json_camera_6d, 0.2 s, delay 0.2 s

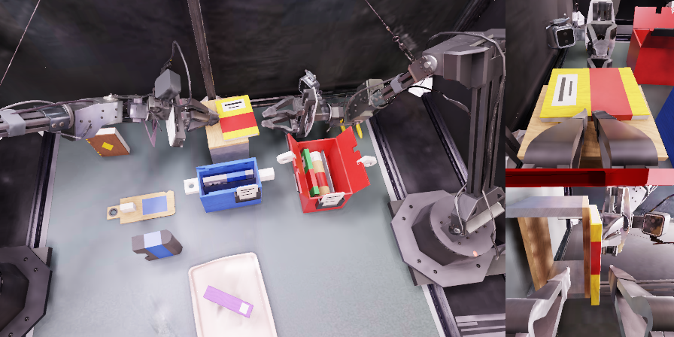R 33 -120 773, -100 5 -6, 3 -45 -89, 36. L -89 -119 752, 90 0 44, 21 88 -43, 3. Camera 732, 0 -44 -90
{"right": {"position": [0.033, -0.120, 0.773], "rotation": [0.072, 0.892, -0.446, 0.026, -0.449, -0.893], "gripper": 0.036}, "left": {"position": [-0.089, -0.119, 0.752], "rotation": [0.388, -0.477, -0.789, 0.206, 0.879, -0.430], "gripper": 0.003}}

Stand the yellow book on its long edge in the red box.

{"right": {"position": [0.032, -0.123, 0.769], "rotation": [0.070, 0.897, -0.437, 0.044, -0.440, -0.897], "gripper": 0.036}, "left": {"position": [-0.089, -0.118, 0.752], "rotation": [0.388, -0.476, -0.789, 0.206, 0.879, -0.430], "gripper": 0.002}}
